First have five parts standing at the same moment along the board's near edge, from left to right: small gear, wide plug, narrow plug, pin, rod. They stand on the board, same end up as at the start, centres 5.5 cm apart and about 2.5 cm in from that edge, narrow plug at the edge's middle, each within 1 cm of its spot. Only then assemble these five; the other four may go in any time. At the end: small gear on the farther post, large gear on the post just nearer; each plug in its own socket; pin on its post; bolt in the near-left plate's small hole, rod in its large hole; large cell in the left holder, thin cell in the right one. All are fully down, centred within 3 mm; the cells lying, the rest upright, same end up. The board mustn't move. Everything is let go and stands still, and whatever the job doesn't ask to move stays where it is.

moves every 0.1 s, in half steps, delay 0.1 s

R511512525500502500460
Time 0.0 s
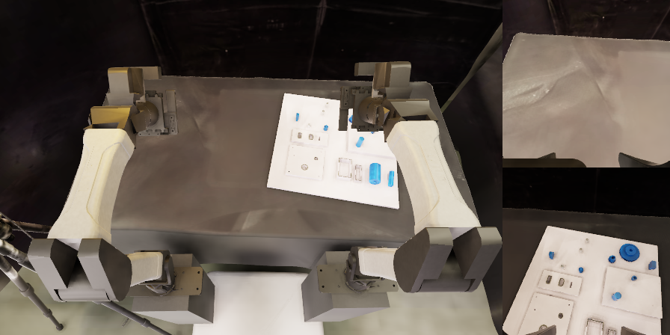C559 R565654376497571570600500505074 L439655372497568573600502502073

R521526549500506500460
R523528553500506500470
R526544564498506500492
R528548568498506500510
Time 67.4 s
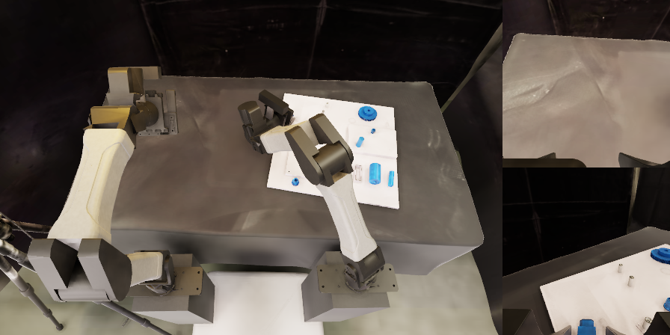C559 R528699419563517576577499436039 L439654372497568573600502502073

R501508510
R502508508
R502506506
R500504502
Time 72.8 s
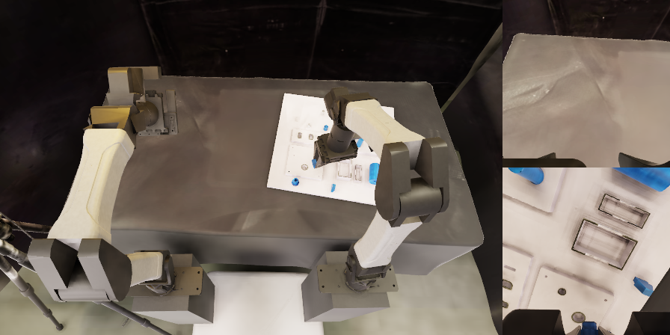C559 R545690366498600506520506402017 L439654372497568573600502502073

R486498457490516535490
R486498469499508524490
R485500477505502516490
R491504479507502512490
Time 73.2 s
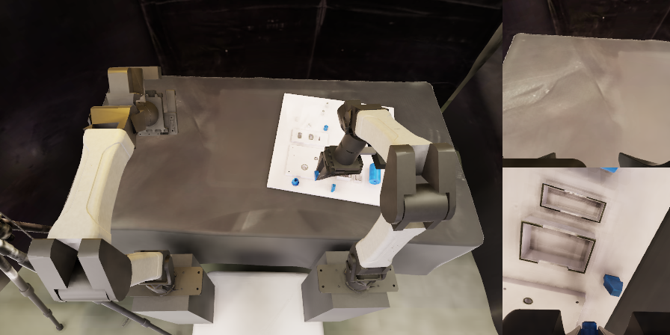C559 R546693358486599496511498401017 L439654372497568573600502502073

R495502490509500511490
R494502502512500509490
R493504510514500507490
R491506512514500507490
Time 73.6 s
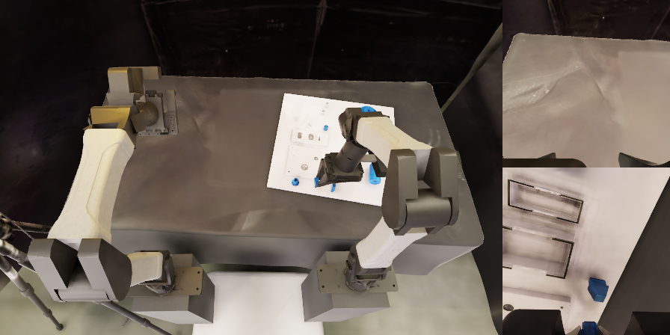C559 R546695354485599495510496401017 L439654372497568573600502502073

R491508512514500507490
R493508514512500507490
R491506514512500507490
R493502514512500507490
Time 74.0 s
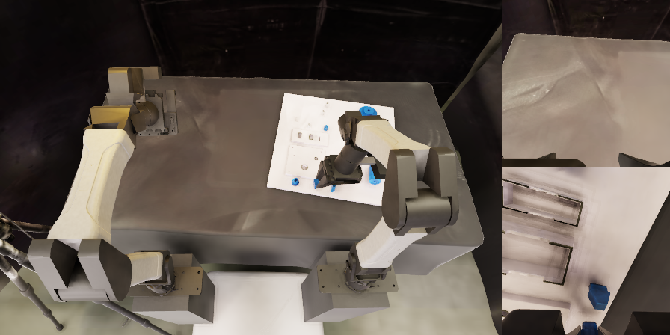C559 R546697354484599496510498401017 L439654372497568573600502502073

R491502510510500507490
R492500508508500506490
R494498508508500506490
R494498506508500506490
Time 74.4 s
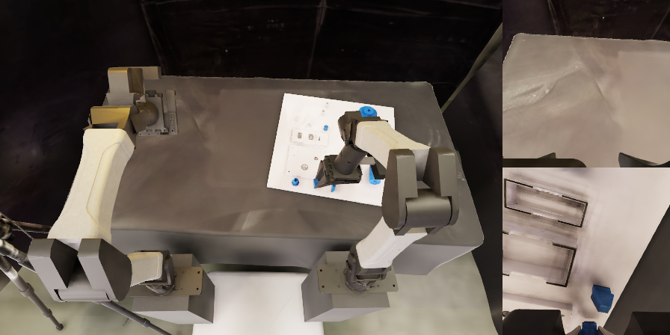C559 R546698355484599497510499400017 L439654372497568573600502502073

R492498506508500506490
R494496506506500506490
R496492508506500504490
R498490508506500502490
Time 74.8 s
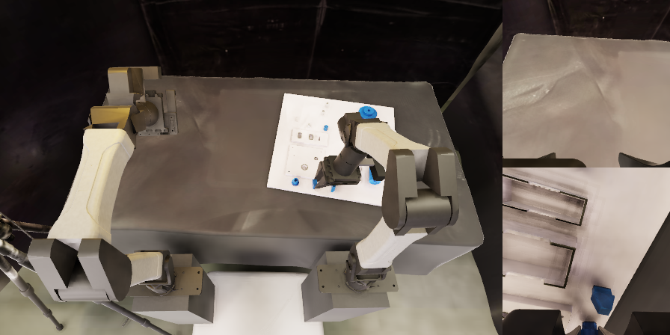C559 R545699355483598498510500400017 L439654372497568573600502502073

R500494504
hold
hold
hold
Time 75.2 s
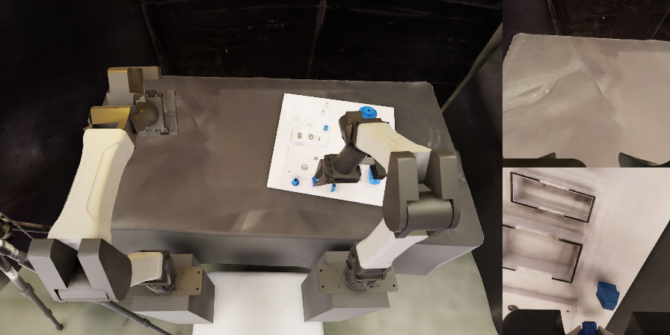C559 R545698356482598501509503400017 L439654372497568573600502502073

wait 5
R498506496
R498510494498498500490
R498512496
R498510500
R498510504
R498510504
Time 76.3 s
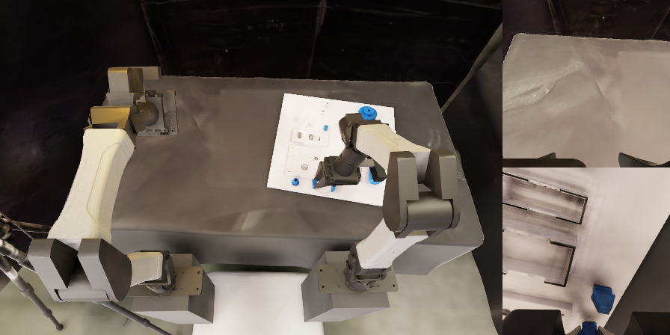C559 R545699355482598500510502400017 L439654372497568573600502502073

R498508502
R498508502
R498506502
R498506502
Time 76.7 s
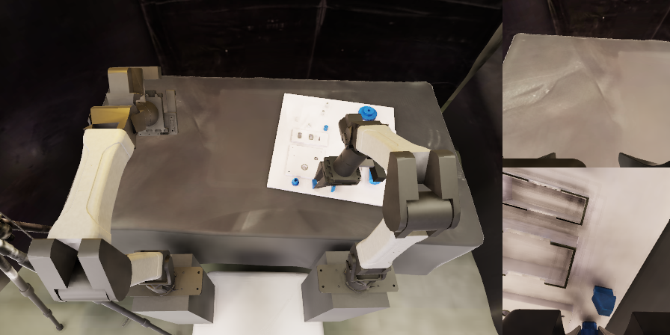C559 R545699355482598501510502401017 L439654372497568573600502502073

R498506502
R498506502
R498506500
R498504500
hold
